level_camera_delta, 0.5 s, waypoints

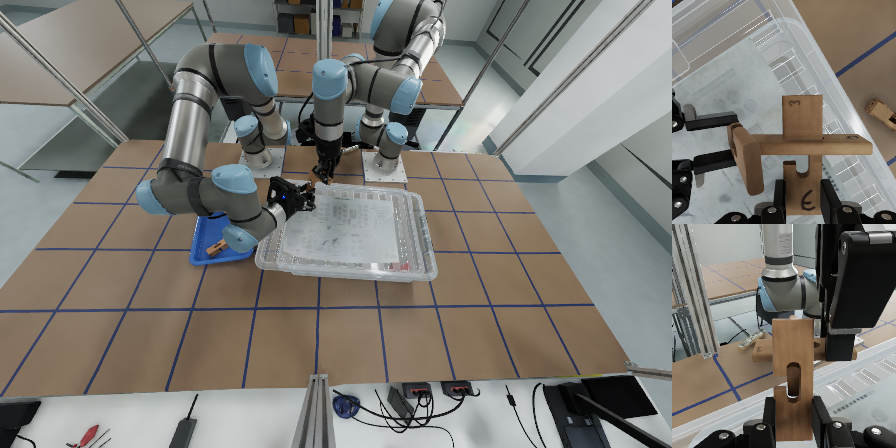R -64 526 440, 46 36 81, 86 3 -50, 29. L 3 499 470, 1 100 -1, 56 0 83, 28. Camera 819, 5 87 50, 100 -6 0

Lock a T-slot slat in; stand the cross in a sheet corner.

R506509508532507477471 L500500500500500500472
